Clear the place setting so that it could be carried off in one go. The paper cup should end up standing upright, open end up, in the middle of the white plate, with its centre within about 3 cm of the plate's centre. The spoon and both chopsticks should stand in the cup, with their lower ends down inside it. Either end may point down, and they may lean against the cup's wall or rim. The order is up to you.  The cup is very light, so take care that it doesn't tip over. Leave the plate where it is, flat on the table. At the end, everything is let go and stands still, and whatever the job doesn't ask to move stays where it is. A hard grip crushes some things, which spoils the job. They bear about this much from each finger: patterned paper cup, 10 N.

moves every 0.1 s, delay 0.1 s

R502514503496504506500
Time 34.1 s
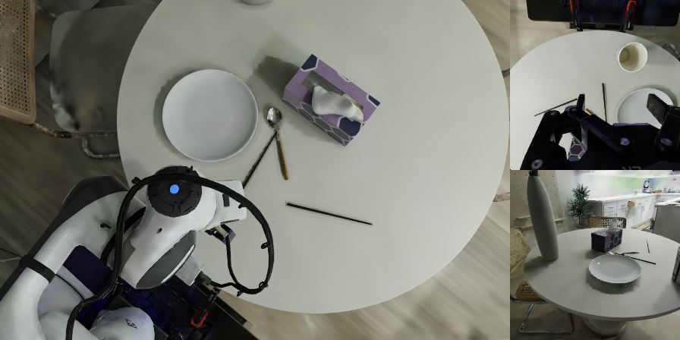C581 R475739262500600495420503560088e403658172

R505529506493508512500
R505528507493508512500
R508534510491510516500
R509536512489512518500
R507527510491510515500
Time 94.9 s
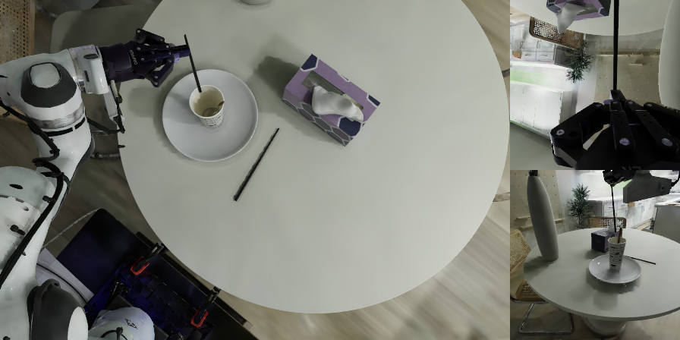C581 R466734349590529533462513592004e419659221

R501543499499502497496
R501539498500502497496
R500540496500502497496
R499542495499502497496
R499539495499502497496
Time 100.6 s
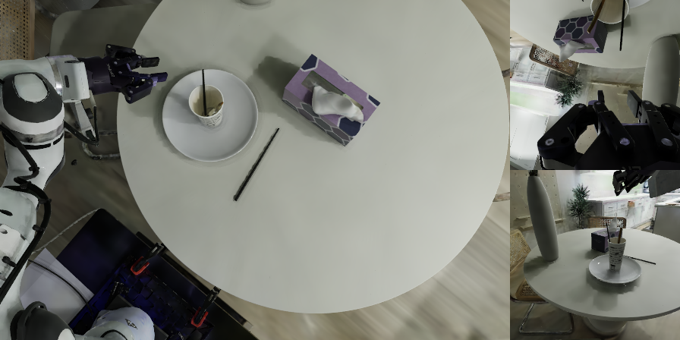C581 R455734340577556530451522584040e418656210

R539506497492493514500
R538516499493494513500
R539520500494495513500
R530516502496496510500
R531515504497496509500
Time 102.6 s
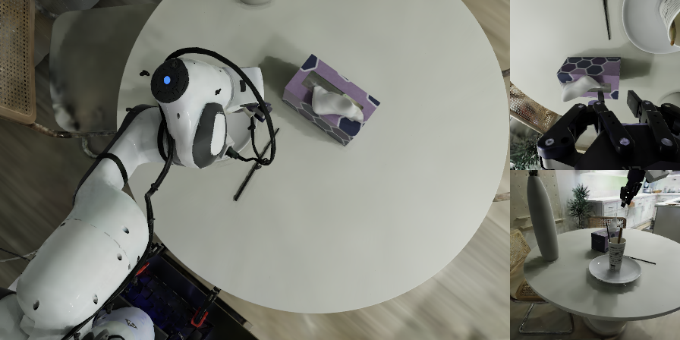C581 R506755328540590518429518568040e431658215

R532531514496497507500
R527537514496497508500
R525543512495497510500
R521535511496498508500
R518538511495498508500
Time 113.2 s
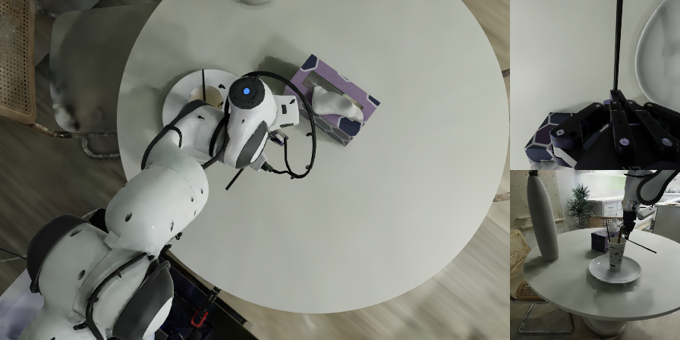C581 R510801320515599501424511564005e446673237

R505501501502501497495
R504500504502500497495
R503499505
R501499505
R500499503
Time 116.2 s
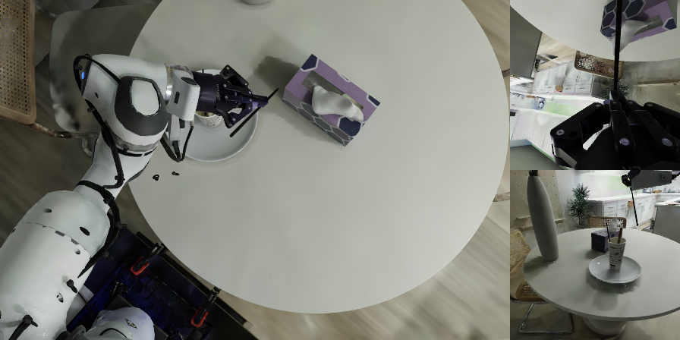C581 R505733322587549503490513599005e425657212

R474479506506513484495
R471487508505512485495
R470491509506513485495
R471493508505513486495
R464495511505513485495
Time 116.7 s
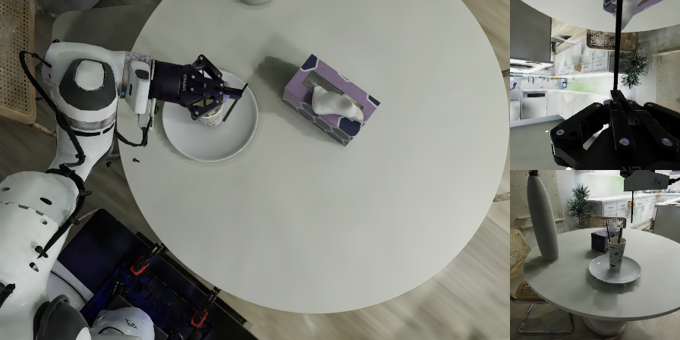C581 R493726323595530493506502600005e420658218

R460497512505513484495
R461498511505513485495
R458504511505513485495
R457508510506514486495
R460511509505514487495
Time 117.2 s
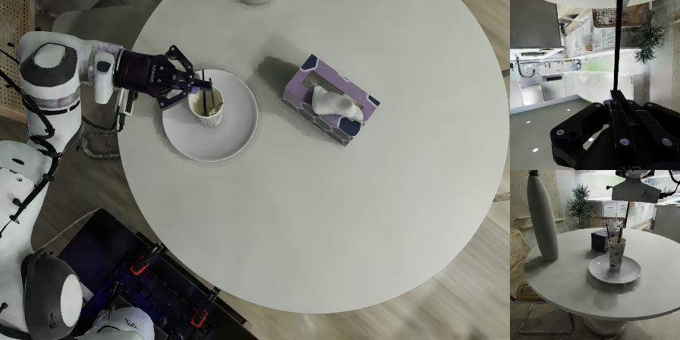C581 R477725327598511483518490598005e414665232

R471526505503512491495
R482539502501510495495
R491543498500508498495
R496547495499507500495
R498548493499507501495
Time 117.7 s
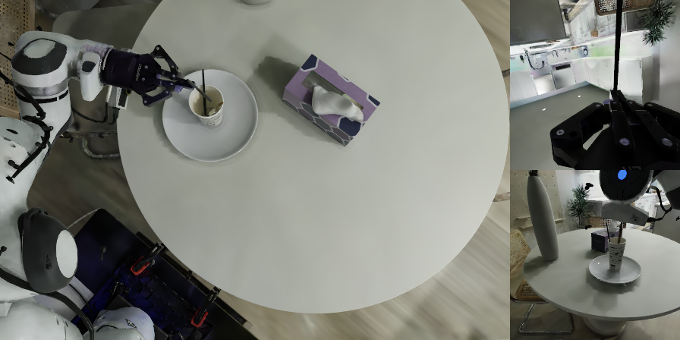C581 R470736330598502478522483596005e409673243

R499545492499506502495
R500547493499505502495
R501550494498505503495
R501550495498504504495
R502553497499504504495
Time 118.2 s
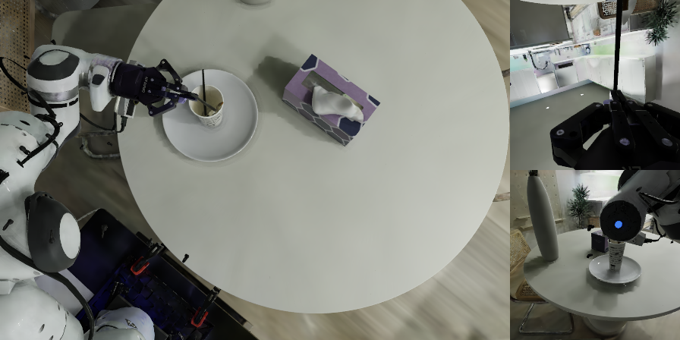C581 R470751328597500476523483596005e408679250

R502553498499504504495
R502551498499504504495
R501539499499505504495
R501535500499505504495
R501531501499505505495
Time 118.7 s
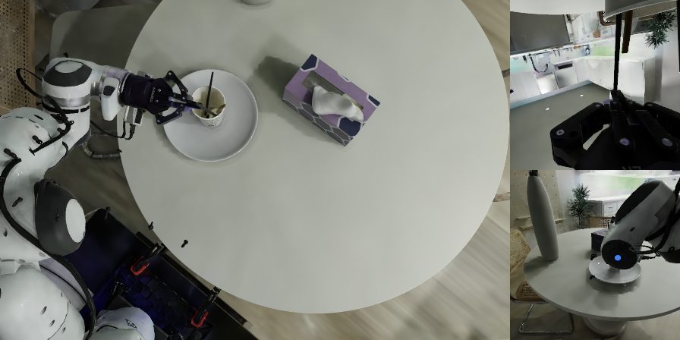C581 R471764328597499476523483596005e407685255

R501529501499504505495
R501528500499504505495
R500526499499504504495
R500524498498505504495e497514509
R500523498498505504495e496514508
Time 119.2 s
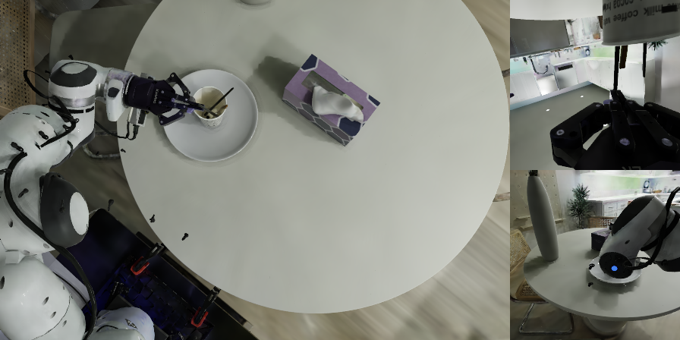C581 R471770329597500477523483596005e407689258

R500521499498504504495
R499519499499504504495
R498517499499504503495
R498514498499504503495
R498512497498504503495
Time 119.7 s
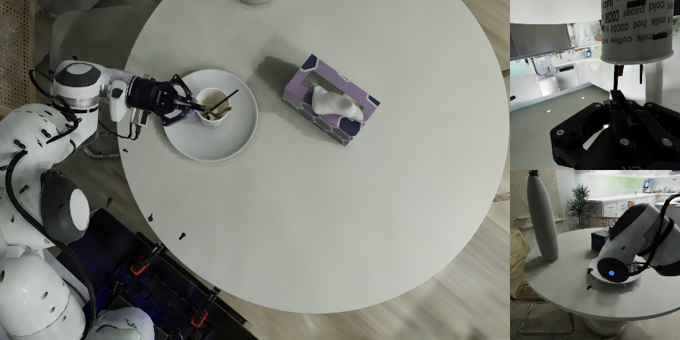C581 R472774330597501476524483596005e406692259

R497511497498504503495
R497510496498504503495
R497509496498504503495
R498508498498503503495
R499505499498502502495
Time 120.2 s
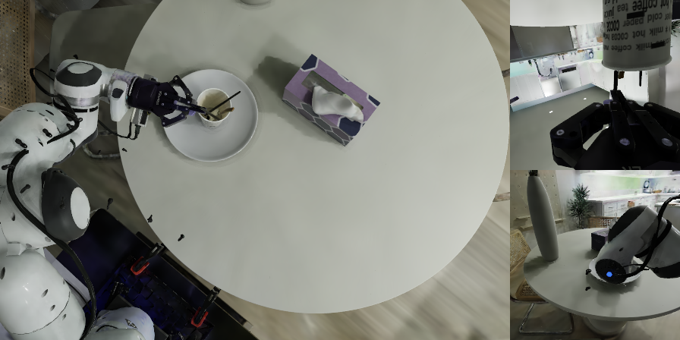C581 R471776329596502473527483595005e406693260

R500502500
hold
hold
hold
hold
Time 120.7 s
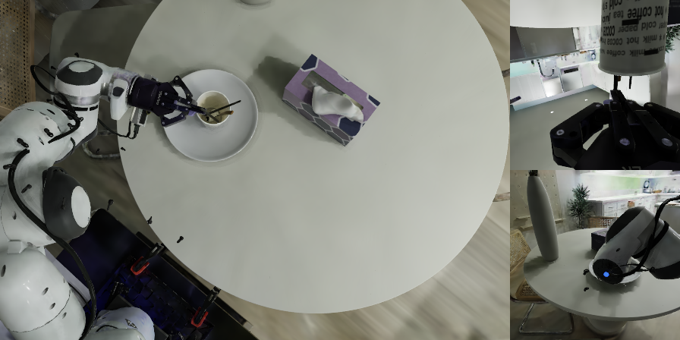C581 R471777329596503472528485595005e406694261

hold
hold
hold
hold
hold
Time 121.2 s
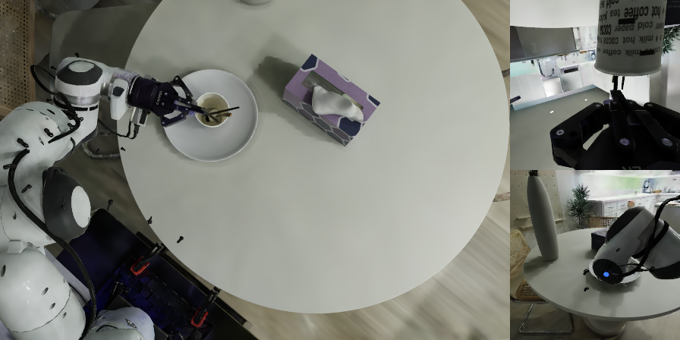C581 R471777329596503472528485595005e406694261

hold
R498499500
R496499500500500498495
R494499501
R492498501499500496495
R491498502499501495495
R491498502499501495495
R491498503499501494495
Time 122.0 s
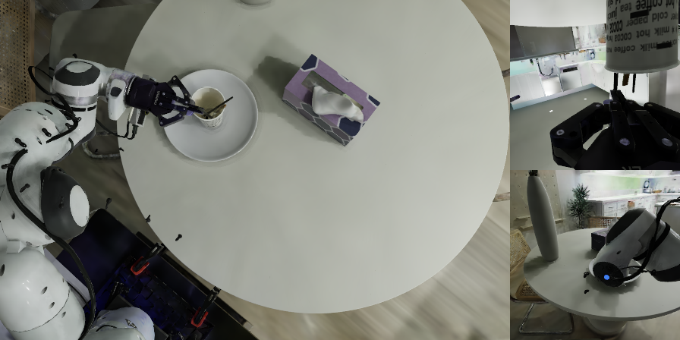C581 R469777329596502473527485595005e405695261

R492497503499501494495
R492497503499502494495
R492496503499502494495e486514504
R492496503499502494495e485514504
R491496503499502494495
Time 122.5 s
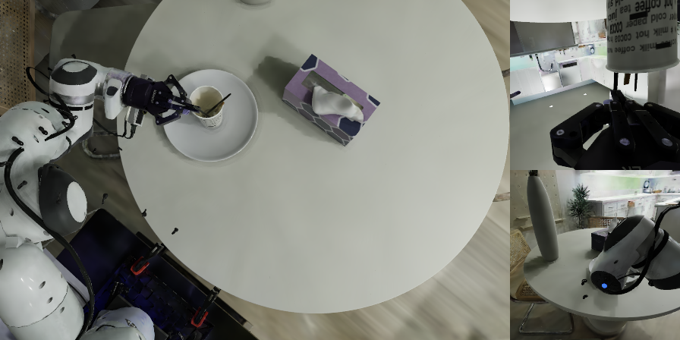C581 R467777330596497472527485595005e403697262

R491497502499501496495
R494498501499501497495
R497498500
R498497499
R498497499
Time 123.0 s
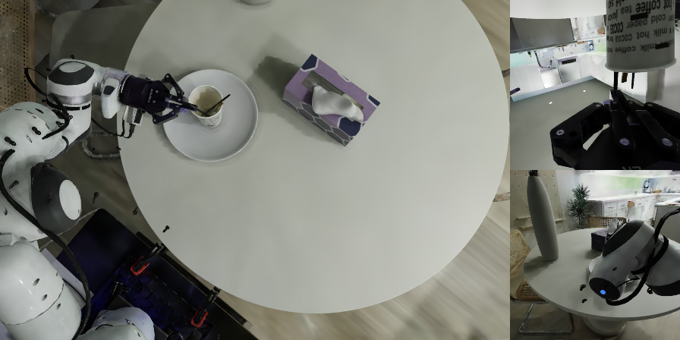C581 R466777331596495473526485595005e400699263

R498497499
R498498500
R498499500
hold
hold
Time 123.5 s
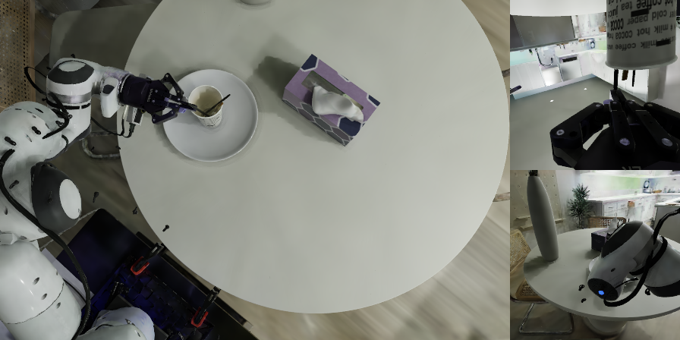C581 R465776331596494472527485595005e400700263

hold
hold
hold
hold
R500500499500500500535
R500500499500500500535
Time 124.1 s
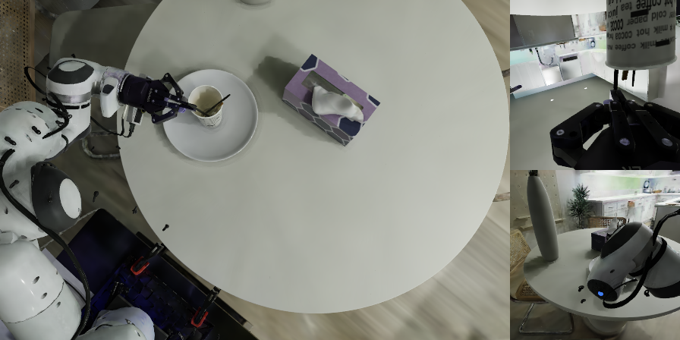C581 R465776331596493471527485595006e400701263

R500500500500500500533
R500500500500500500524
R500500500500500500514
hold
hold
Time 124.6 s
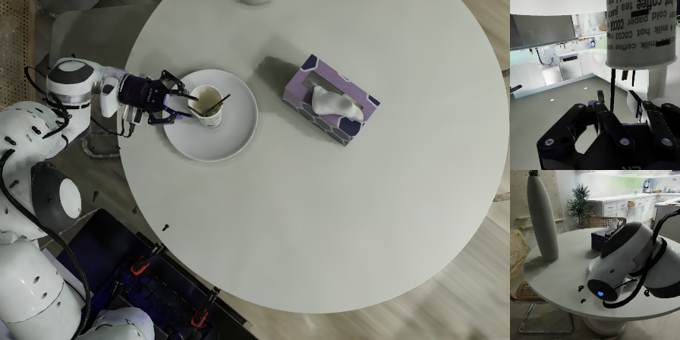C581 R465776331596493471527485595040e400701263

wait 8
R488494505
R475487510
R464482515
R469487513
R475478524
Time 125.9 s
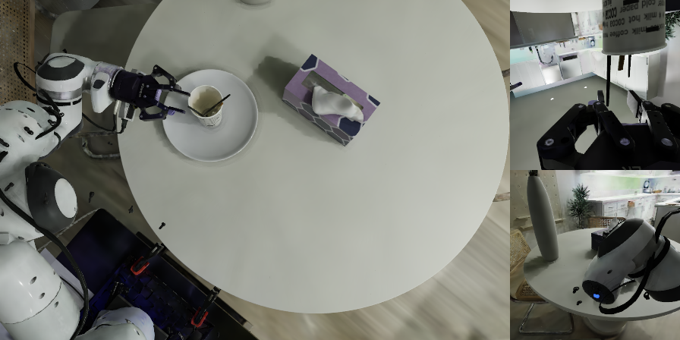C581 R458771334596493472527485595040e398701263

R483469535
R487458546
R489451554
R493464542
R497481527
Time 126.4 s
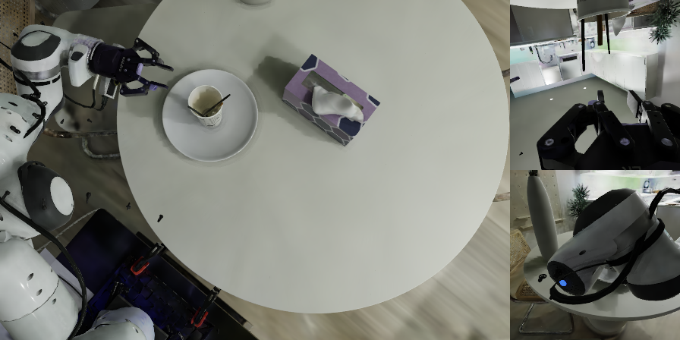C581 R452756347596496471528486595040e396704263

R500495515
R502501509500499496500
R503501507500499497500
R503499506500499497500
R503498505
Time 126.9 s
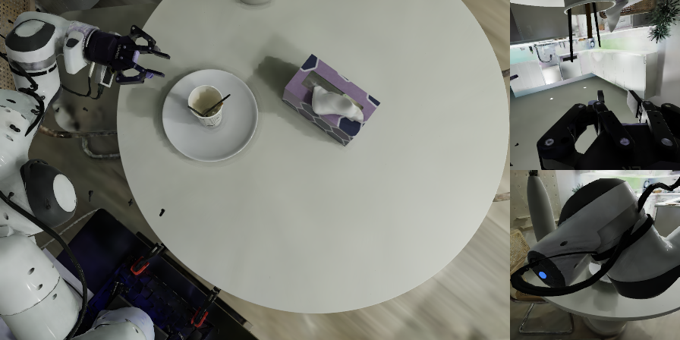C581 R451756350596495471528485595040e395708265

R502498503
R502499502
hold
hold
hold
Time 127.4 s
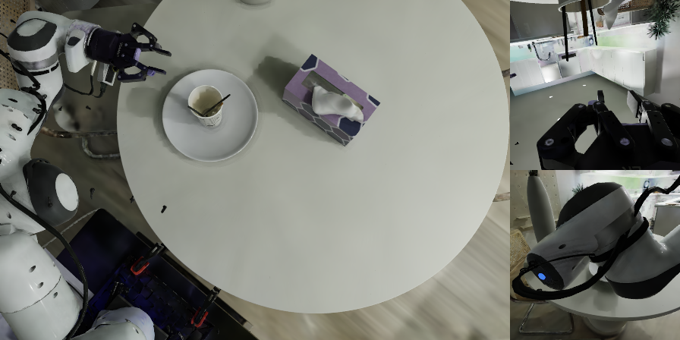C581 R452755351596493471528485595040e396709265

hold
hold
hold
hold
hold
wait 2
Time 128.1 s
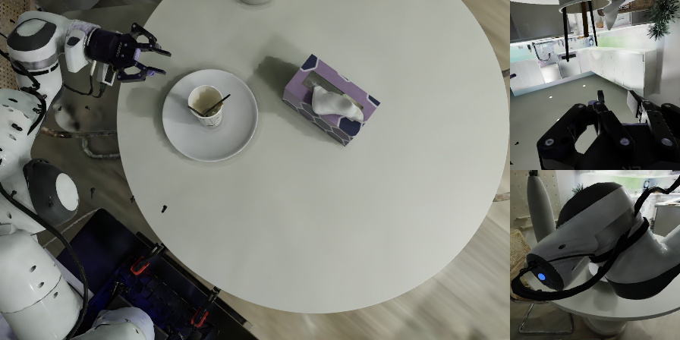C581 R452755351596494471527485595040e396709265

hold
hold
hold
hold
hold
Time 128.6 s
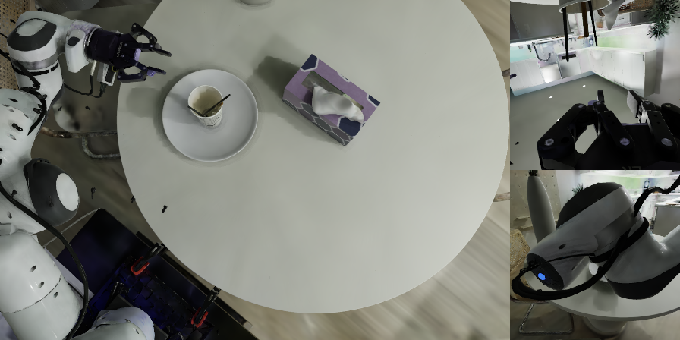C581 R452755351596494471528485595040e396709265

done
